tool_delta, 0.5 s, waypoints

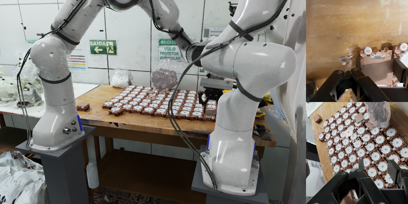R 368 119 1202, -70 70 10, 58 48 66, 45. L 277 403 944, -3 100 0, -94 -3 33, 56. Camera 450, 0 35 94, 100 0 0

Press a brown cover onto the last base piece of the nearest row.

R500500500500500500499 L502500512503499500460
